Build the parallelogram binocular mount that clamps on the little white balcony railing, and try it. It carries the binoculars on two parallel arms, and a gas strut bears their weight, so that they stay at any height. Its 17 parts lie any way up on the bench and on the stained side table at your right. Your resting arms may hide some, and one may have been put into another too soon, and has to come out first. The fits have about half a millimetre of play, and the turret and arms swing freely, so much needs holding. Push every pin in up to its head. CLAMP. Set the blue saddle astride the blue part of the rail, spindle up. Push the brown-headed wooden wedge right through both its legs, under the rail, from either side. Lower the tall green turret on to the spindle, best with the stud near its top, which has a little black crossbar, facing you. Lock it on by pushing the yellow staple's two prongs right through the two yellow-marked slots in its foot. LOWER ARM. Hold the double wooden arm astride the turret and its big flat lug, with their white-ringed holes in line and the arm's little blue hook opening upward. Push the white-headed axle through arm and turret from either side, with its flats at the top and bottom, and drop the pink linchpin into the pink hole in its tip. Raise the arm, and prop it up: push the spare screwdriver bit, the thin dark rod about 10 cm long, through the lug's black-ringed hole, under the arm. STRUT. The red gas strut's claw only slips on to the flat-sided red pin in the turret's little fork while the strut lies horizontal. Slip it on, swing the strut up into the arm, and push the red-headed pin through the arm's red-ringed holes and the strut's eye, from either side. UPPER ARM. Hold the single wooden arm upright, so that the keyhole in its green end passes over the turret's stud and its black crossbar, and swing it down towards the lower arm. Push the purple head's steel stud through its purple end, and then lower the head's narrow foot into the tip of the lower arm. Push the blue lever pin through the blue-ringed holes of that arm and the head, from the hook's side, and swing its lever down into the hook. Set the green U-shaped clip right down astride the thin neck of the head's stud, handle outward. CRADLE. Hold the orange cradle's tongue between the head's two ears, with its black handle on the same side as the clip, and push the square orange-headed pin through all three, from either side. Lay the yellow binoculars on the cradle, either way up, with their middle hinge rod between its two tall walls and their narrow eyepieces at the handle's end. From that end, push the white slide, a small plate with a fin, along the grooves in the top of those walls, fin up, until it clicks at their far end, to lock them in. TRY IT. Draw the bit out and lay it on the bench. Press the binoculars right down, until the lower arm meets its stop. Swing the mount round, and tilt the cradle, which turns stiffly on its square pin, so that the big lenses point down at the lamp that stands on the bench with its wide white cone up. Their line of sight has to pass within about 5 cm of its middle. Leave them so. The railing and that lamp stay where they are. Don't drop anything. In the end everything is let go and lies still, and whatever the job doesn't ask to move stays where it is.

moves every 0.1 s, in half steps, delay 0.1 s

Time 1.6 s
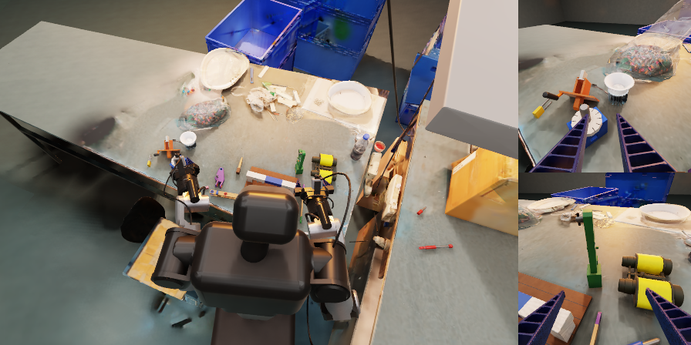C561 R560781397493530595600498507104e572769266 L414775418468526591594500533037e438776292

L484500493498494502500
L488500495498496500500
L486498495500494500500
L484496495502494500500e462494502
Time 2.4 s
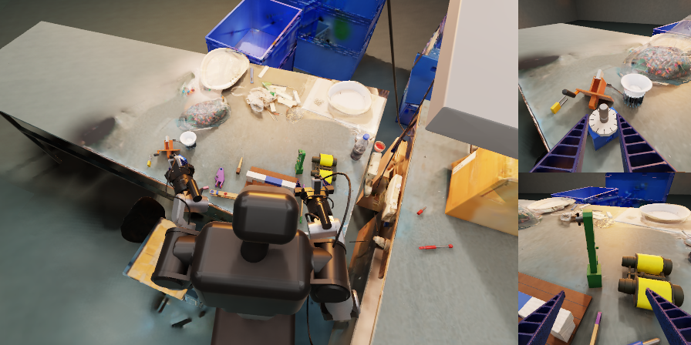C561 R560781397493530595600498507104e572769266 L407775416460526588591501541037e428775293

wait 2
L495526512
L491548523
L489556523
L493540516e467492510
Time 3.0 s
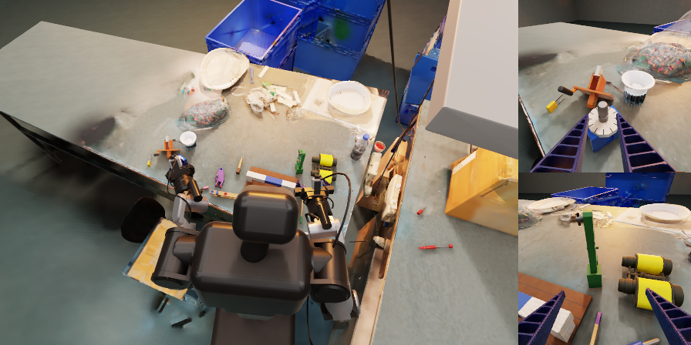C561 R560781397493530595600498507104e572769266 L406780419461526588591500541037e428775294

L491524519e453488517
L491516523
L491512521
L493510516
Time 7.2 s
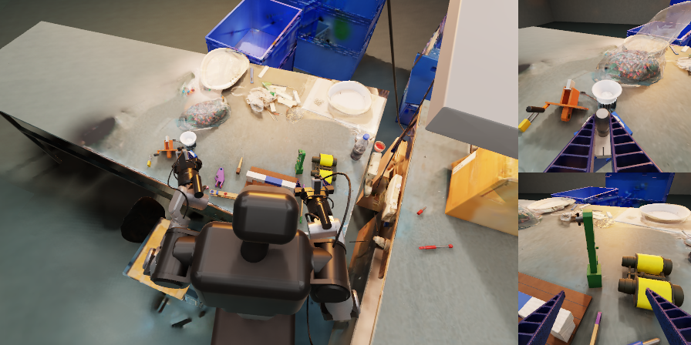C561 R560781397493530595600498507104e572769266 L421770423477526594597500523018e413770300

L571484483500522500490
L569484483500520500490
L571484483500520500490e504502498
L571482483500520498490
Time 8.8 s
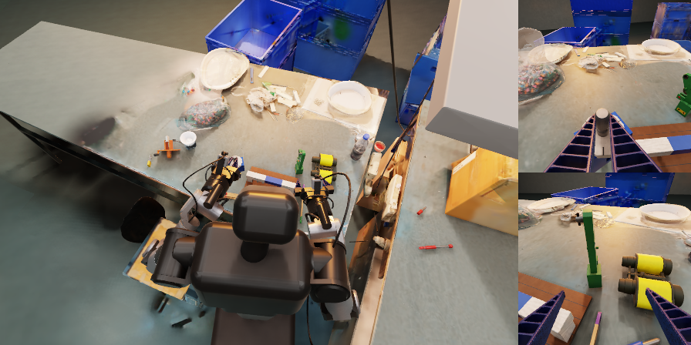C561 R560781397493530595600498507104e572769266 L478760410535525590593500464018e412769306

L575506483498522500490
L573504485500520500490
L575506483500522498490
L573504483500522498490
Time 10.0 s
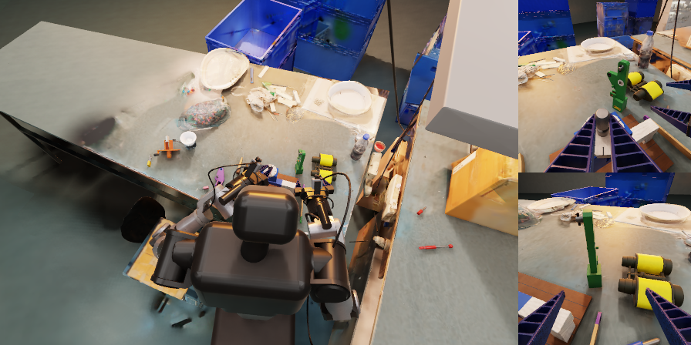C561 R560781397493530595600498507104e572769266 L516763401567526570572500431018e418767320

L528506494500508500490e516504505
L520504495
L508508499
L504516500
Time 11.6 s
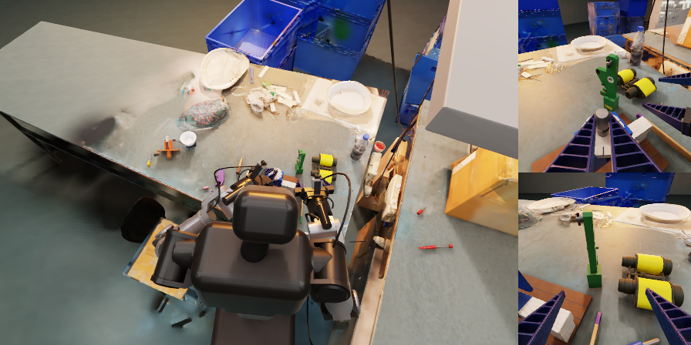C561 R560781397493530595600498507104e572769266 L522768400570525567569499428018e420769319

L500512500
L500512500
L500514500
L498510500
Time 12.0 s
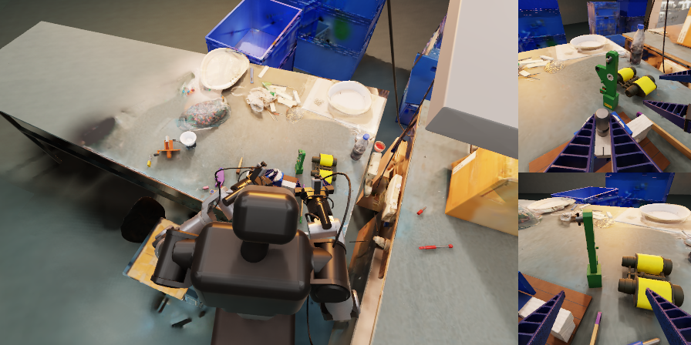C561 R560781397493530595600498507104e572769266 L522770400570525566569499427018e420769318

hold
hold
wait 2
L498512500
L498524500
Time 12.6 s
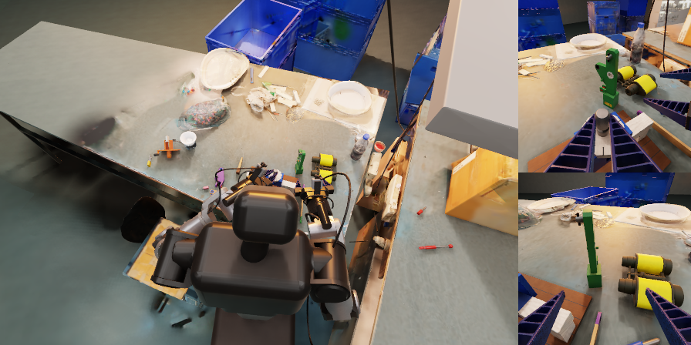C561 R560781397493530595600498507104e572769266 L522771400570525566569499427018e420769317

L498532500
L500528500
L500518500
L500514500
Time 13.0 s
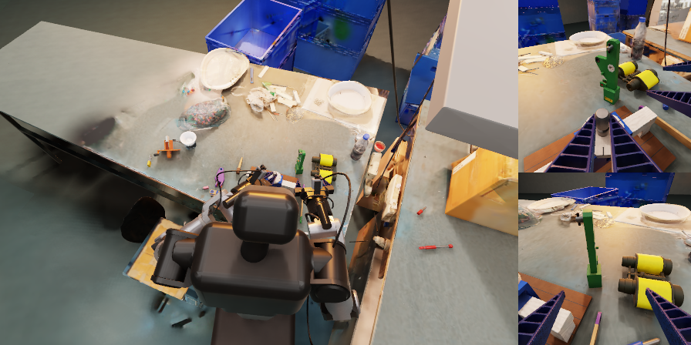C561 R560781397493530595600498507104e572769266 L521776400570525567569499428018e420770315

L500514500
L500516500
L500512500
L500512500
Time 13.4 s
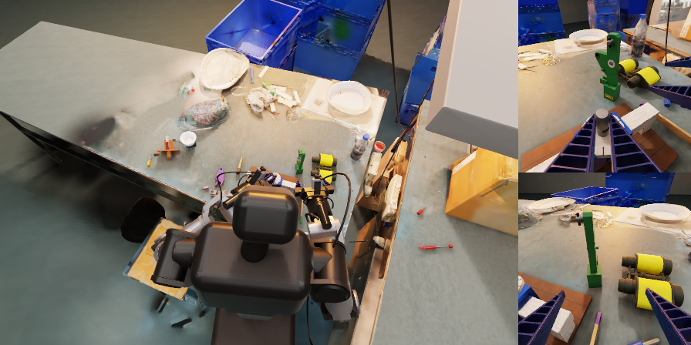C561 R560781397493530595600498507104e572769266 L521779400570525566569499427018e420770314

L502512500
L502508500
hold
hold
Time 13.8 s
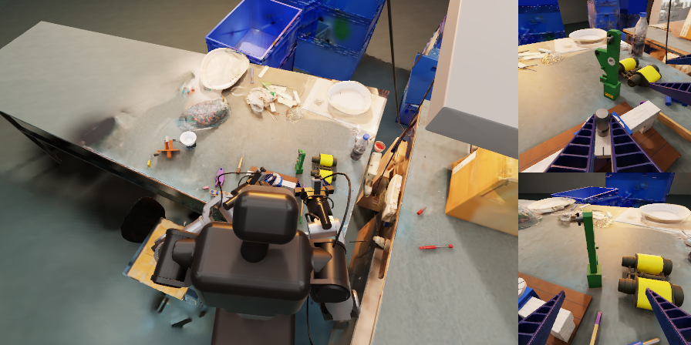C561 R560781397493530595600498507104e572769266 L521781400570525567569499427018e420770314

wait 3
L500502500500500502519
L500502500500500502519
L500502500500500502515
hold
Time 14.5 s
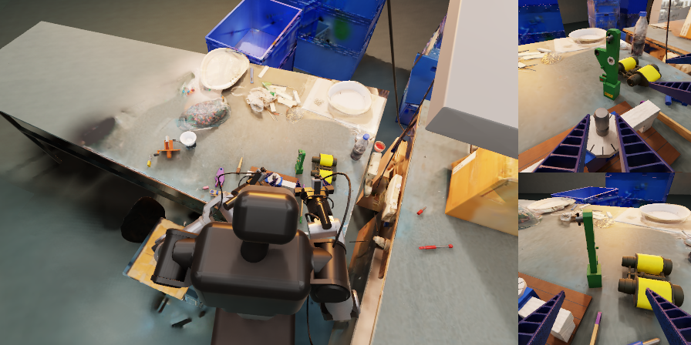C561 R560781397493530595600498507104e572769266 L521781400570525567569500427034e420770314

hold
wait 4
L479492479
L457484459
L462488464
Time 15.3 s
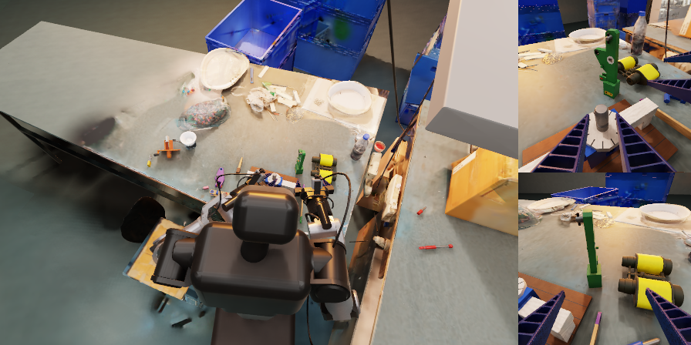C561 R560781397493530595600498507104e572769266 L519780397570526566569501427035e418770312

L461492483492494503500
L449496491482490507500
L451500513477486512500
L460508535473484516500
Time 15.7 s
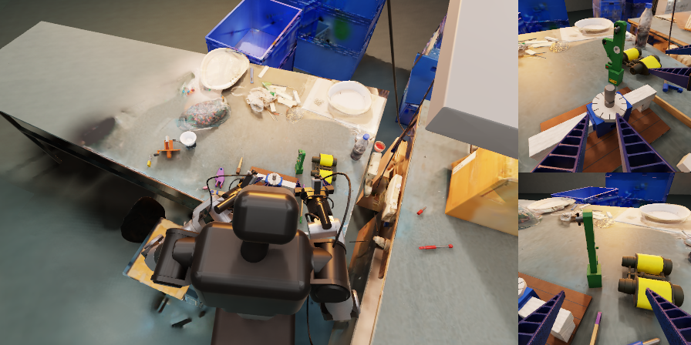C561 R560781397493530595600498507104e572769266 L509780394565535567572497431035e413768310

L467504544473484516500
L465506544473484516500
L465508544471482516500
L465510544471482516500
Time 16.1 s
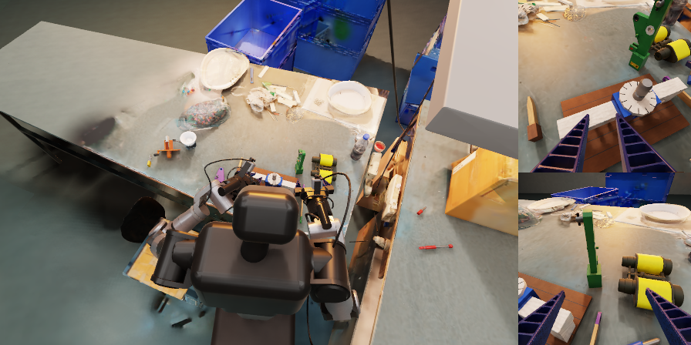C561 R560781397493530595600498507104e572769266 L501783402552557564581493441035e416765324

L465508544473482516500
L463510547471482516500
L465510544471482514495
L463510545471482516495
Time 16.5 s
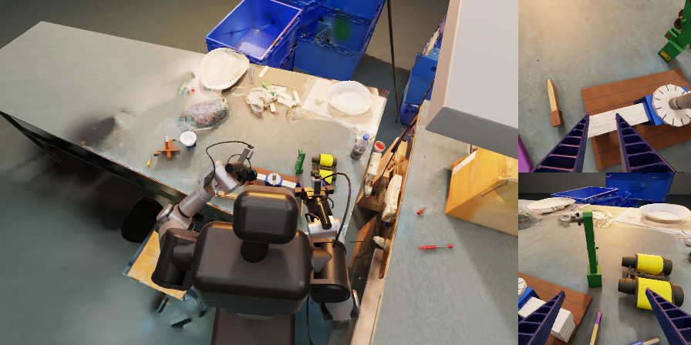C561 R560781397493530595600498507104e572769266 L494786410536576555588492454035e423758338

L463512543469482516500
L463512545471482516500
L467512540473484516500
L472510532477486512500
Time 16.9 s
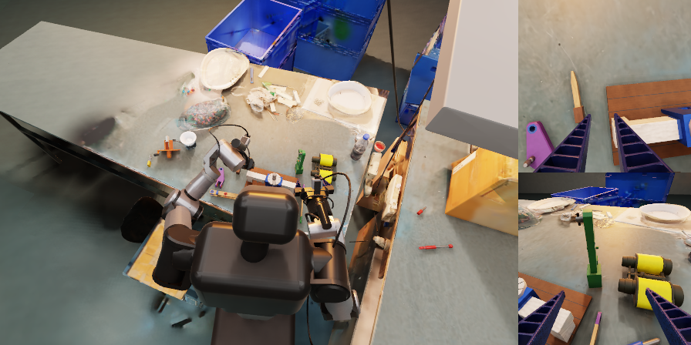C561 R560781397493530595600498507104e572769266 L486788418520589540594494466031e431749350

L478508526481488509500e518446537
L487504513488492505500e504460524
L485502515492494507500
L487506513490494507500
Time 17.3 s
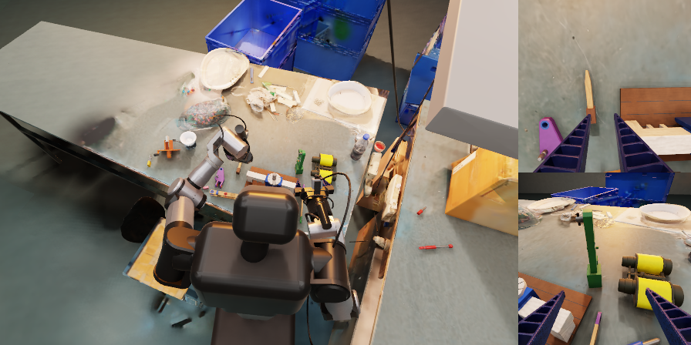C561 R560781397493530595600498507104e572769266 L483790423512595530596497474031e436740356

L489504513490494505500
L491504509492496503500
L491504509492496505500
L493504511492494505500e515464515
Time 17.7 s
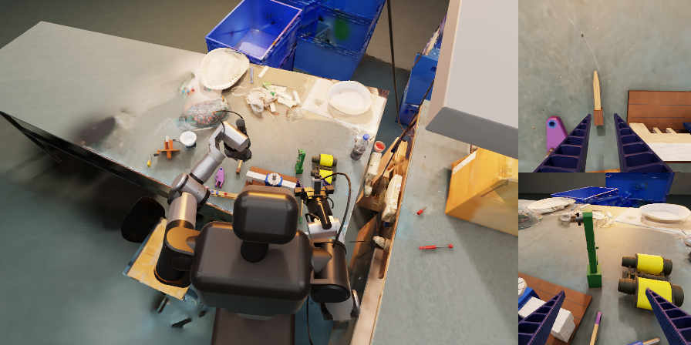C561 R560781397493530595600498507104e572769266 L480791425507597525597499477031e439735359

L493504511492494503500e515462515
L489502509496496502500
L496500504
hold
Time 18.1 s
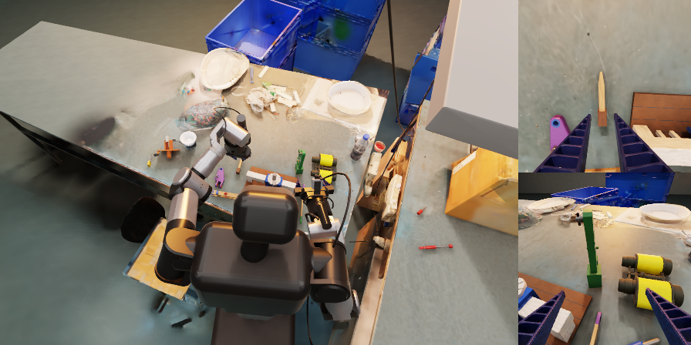C561 R560781397493530595600498507104e572769266 L479791426505598521598500480031e442730361

hold
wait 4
L500524504
L501544508498500502500
L496550506
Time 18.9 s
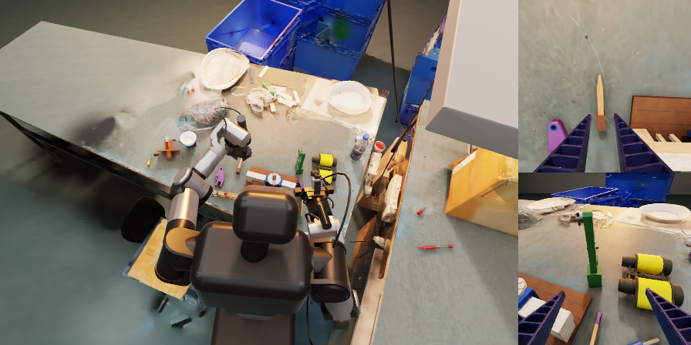C561 R560781397493530595600498507104e572769266 L479794427505598521598499479031e443730361

L496534506
L496526506
L498522506
L498520504
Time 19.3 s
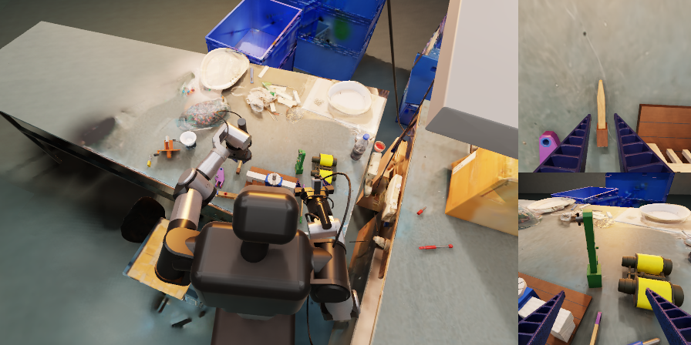C561 R560781397493530595600498507104e572769266 L479801429504598520598500480031e446731361

L500516504
L500514502
L498508502
L498510502
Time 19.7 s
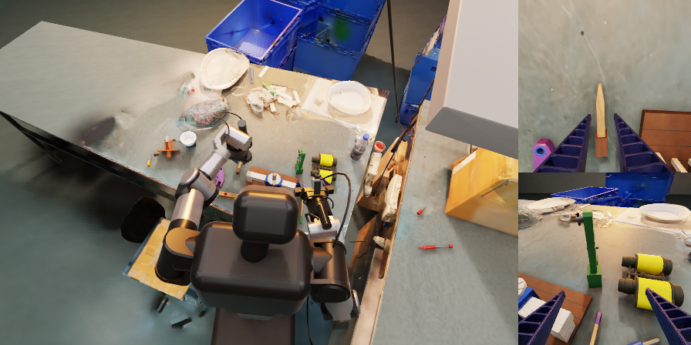C561 R560781397493530595600498507104e572769266 L480804429504598520598500480031e448731360

L498512504
L498510502
L498504502
hold
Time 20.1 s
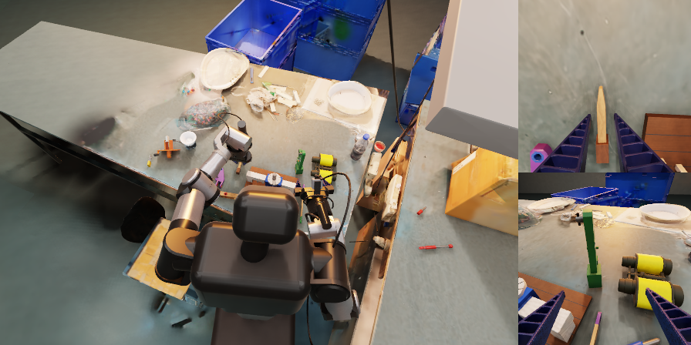C561 R560781397493530595600498507104e572769266 L479806430504598520598500480031e449731360

hold
hold
hold
L500500500500500500469
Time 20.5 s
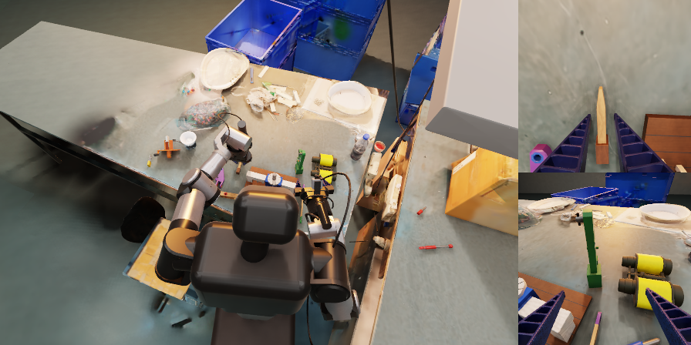C561 R560781397493530595600498507104e572769266 L479806430504598520598500480031e449731360

L500500500500500500469
L500500500500500500484
L500500500500500500491
L500500500500500500491
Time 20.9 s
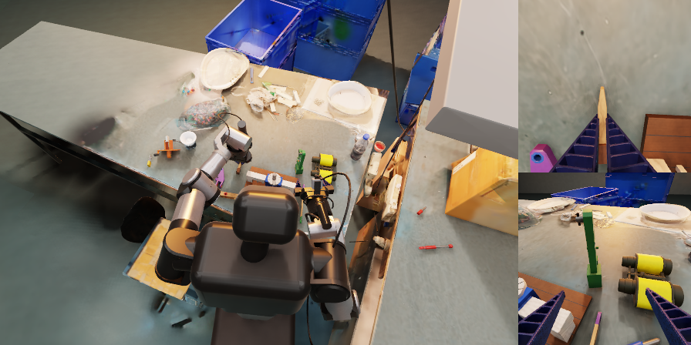C561 R560781397493530595600498507104e572769266 L479806430504598520598500480010e449731360

L500500500500500500491
L500478500
L500454500
L500442502
L502442502
L502466502
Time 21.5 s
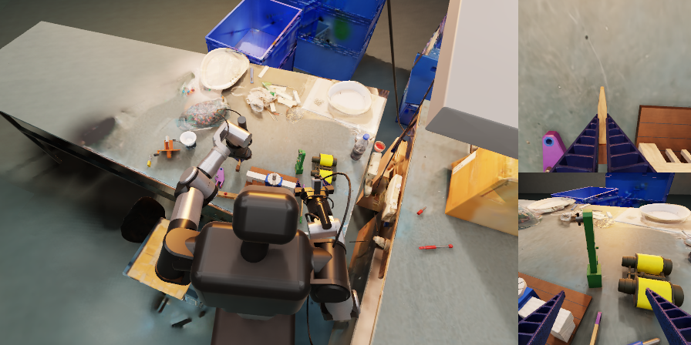C561 R560781397493530595600498507104e572769266 L479798430504598520598500480010e447729361

L502488502
hold
hold
R476462504497498510489 L514472495503502484491
R454422507495496520489 L530446492506502470491
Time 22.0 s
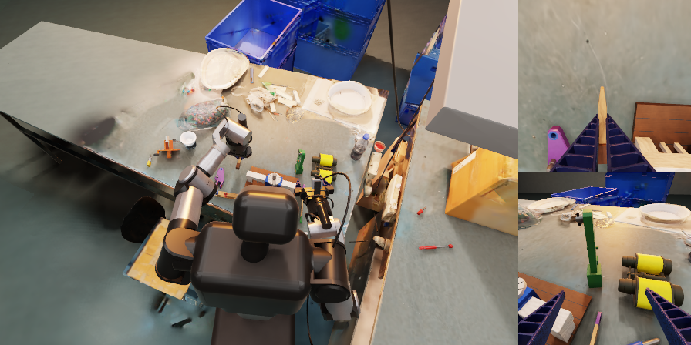C561 R559781397493531595600500508102e572770268 L480794430506598520598498479010e446728361

R441394514497496522482 L534434494510504465491
R441400512495496522488 L538434492510504463491
R433400512496494524479e515502611 L534434494510504463491
R431408513494494524485e518490623 L534434494510504465491
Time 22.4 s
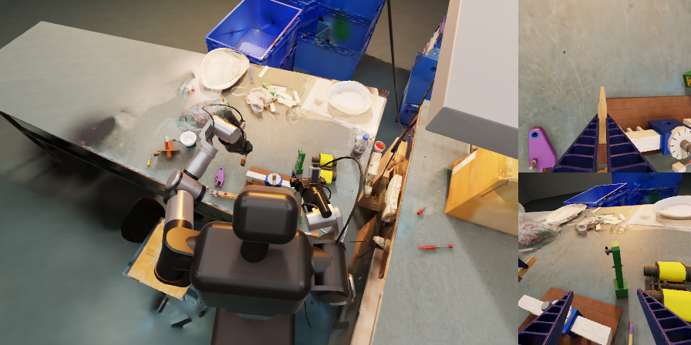C561 R548763399485535593598518509079e571772283 L487781428531592525594475476010e435732360

R429432513491492521473 L530444496508502469491
R431452513491492519480 L524454496506502474491
R435464512491492519490 L522460497507502478491
R433488512489492517490e502482558 L522470497507502478491
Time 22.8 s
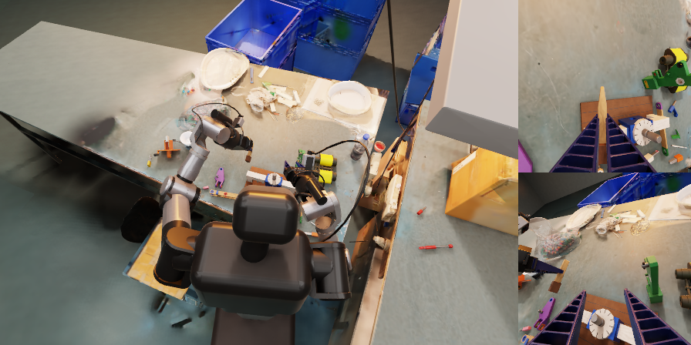C561 R534750401475538589593534512050e571770304 L494770427550581529586457472010e429736357

R431512511487494515490e509482542 L524480494506502476491
R433522510487492511494 L522486495506500476491
R435530510489492511500 L524486494506502476491
R443536510491494509500 L522488495507502478491
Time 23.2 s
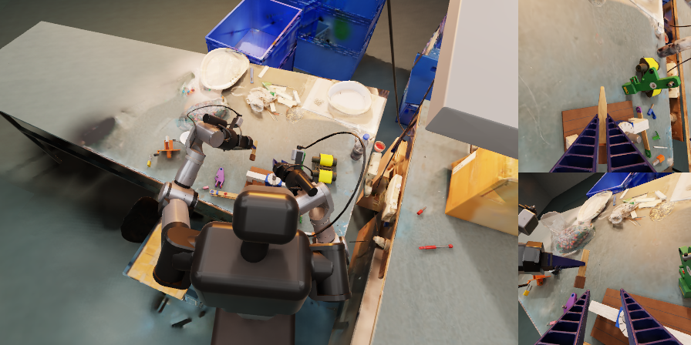C561 R520752403466542584589544513040e570768313 L498765426564570532577444469010e427741354

R454536507490496507500e509492511 L518492497505502482491
R462530504490498505500e521488515 L516494497503502486491
R482516503 L520490497505500480491
R494504500 L524488494506502476491
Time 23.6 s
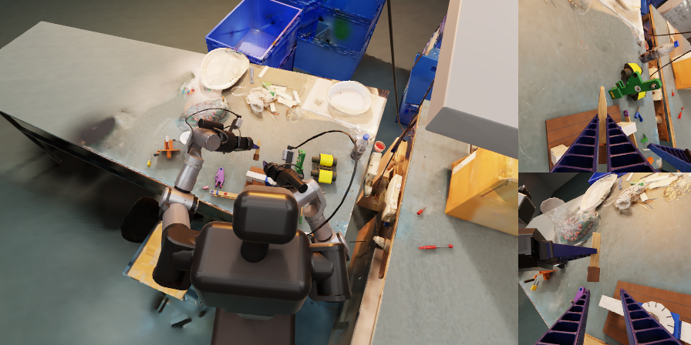C561 R511759404462546580586549512040e569767314 L502763425573559534568435466010e426746351

L520490493505502478491e497524480
Re524490506 L510494497501500488491
Re526488506 L508496497501500492491
L512494497503502488491
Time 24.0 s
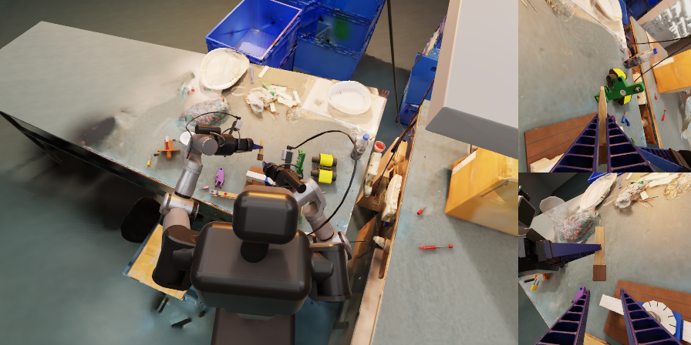C561 R511759404463546580586549512040e571766315 L506761424580549534559428463010e426750347

L514494497503502486491
L510496499503500486491
L512496497503500486491
Re518492505 L508498497501500492491
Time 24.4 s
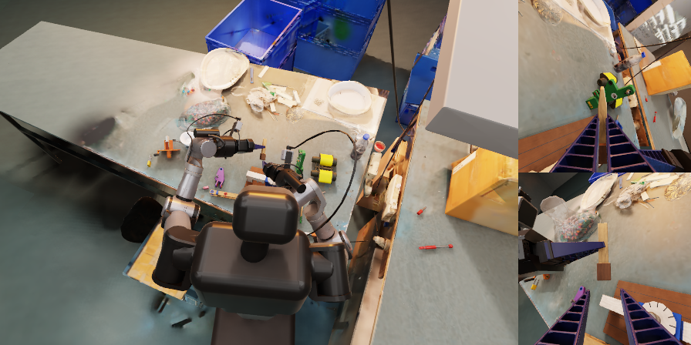C561 R511759404462546580586549512040e572766316 L509759424585540535551424461010e427753345

Re516492505
hold
hold
hold
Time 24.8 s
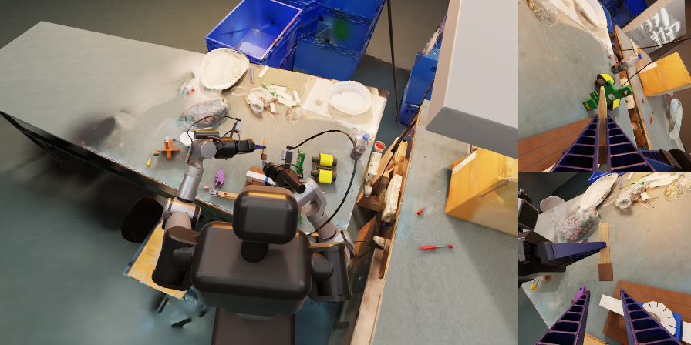C561 R511759404462546580586549512040e573765316 L509759424586538535550423460010e428754344

hold
R495510516502500500500
R490518529
R492518525502500500500
R491512519
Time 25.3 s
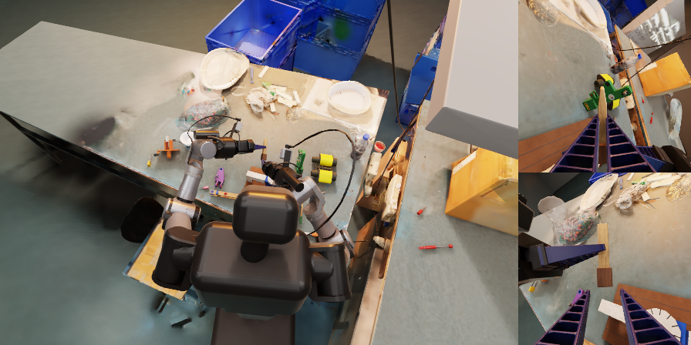C561 R510761408462545581586549513040e573765316 L509759424586537535550423460010e428754344

R491512517
R491510517
R493506514
R495506510e507492510
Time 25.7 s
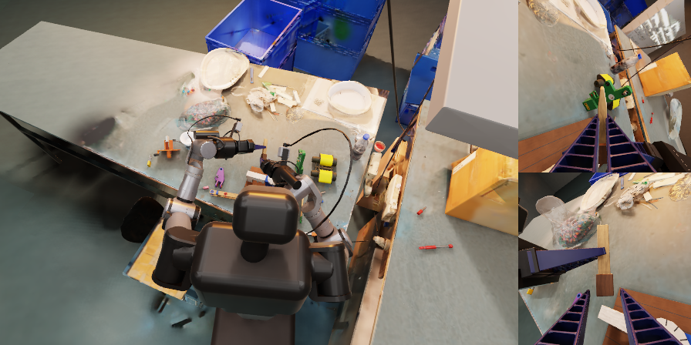C561 R508763411462545581586549513040e572765317 L509759424586537535550423460010e428754344

R495506510e509492509
R497506512
R495506512
R496504506500502500460
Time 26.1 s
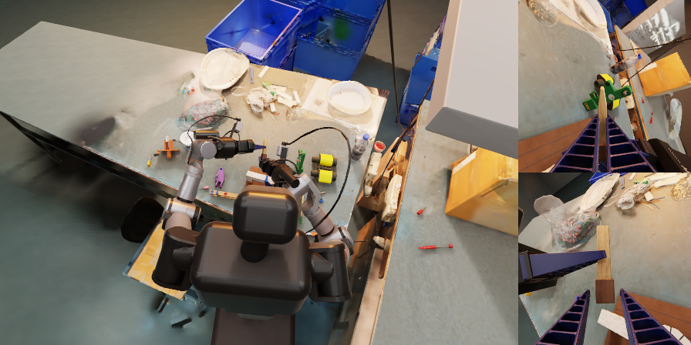C561 R507765414462545581586549513040e572764319 L509759424586537535550423460010e428754344

R498500502500500500460
R500500500500500500475
R500500500500500500479
R500500500500500500479
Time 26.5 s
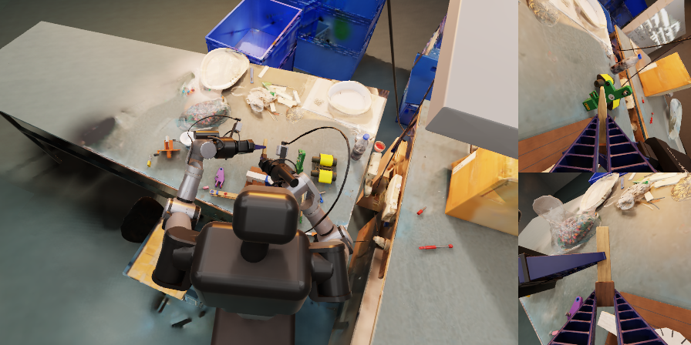C561 R507765414462545581586549513022e572764319 L509759424586537535550423460010e428754344

R500500500500500500479
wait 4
L500500500500500500520
L500500500500500500520
L500500500500500500514
hold
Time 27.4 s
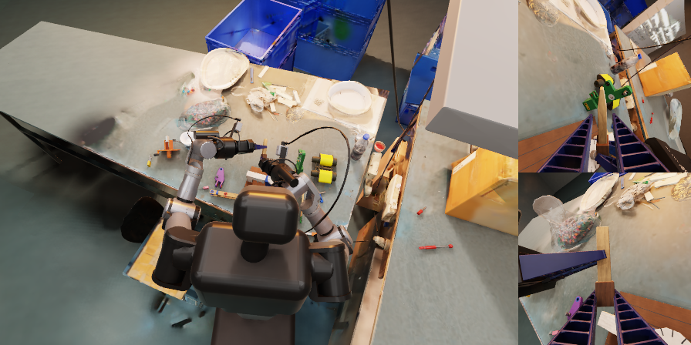C561 R507765414462545581586549513022e572764319 L509759424586537535550423460027e428754344

hold
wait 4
L484492493
L469486488
L463488488
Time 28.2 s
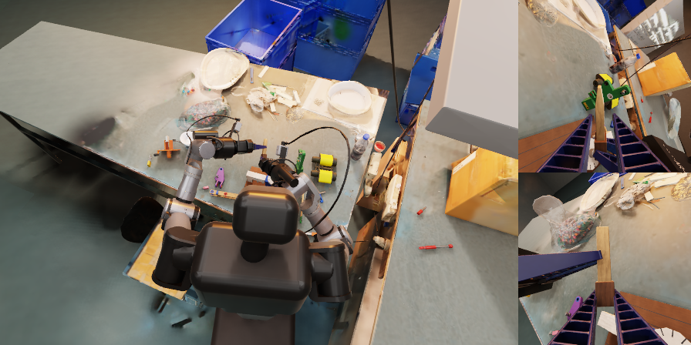C561 R507765414462545581586549513022e572764319 L508757423586537535549423460028e427754344

L480496493
L484496495
L483496491
L482496493
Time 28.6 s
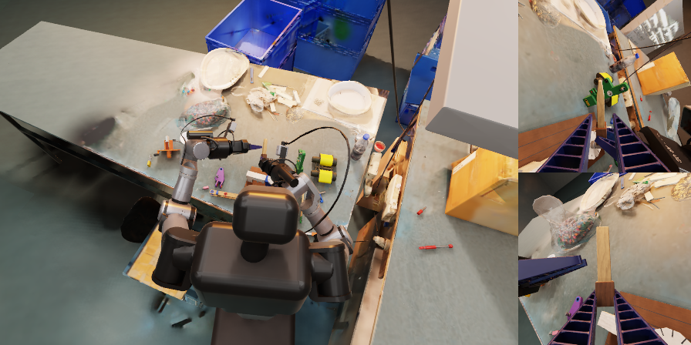C561 R507765414462545581586549513022e572764319 L503756421586537535549423460028e424754343

L484498493
L484498495
L486498495
L486498495
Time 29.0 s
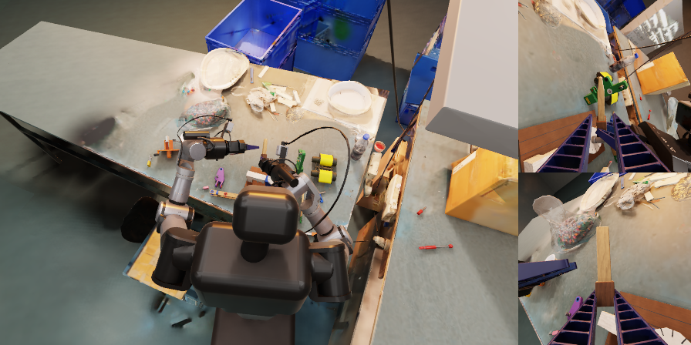C561 R507765414462545581586549513022e572764319 L500754420586537535549423460028e422755342

L488498497
L492500499
L496502498
L498504498
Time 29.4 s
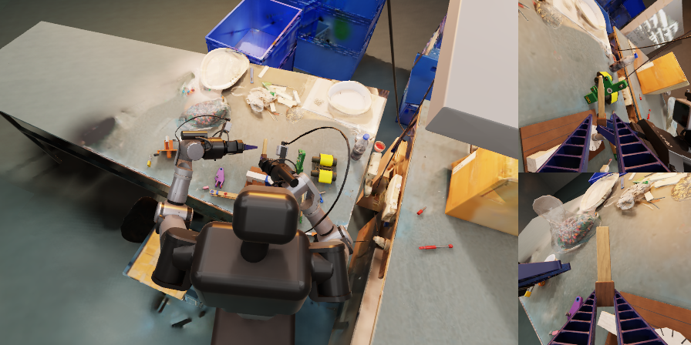C561 R507765414462545581586549513022e572764319 L499754419586537535549423460028e421754342

L498504498
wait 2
R502500470494504494490
R504502440487508487490
R497496424485506487490
R495494452491502493490
R497494456491504493490e499486522
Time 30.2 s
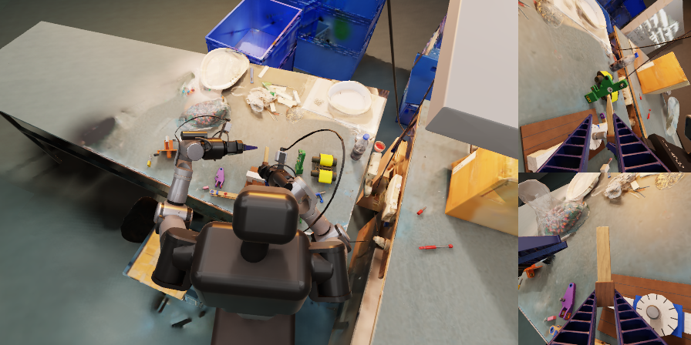C561 R508766404470555578590543504022e570764321 L499754419586537535550423460028e421755341

R502500438487508489490e496480532
R501494428487506485490
R499496456491502491490
R495494456491502493490
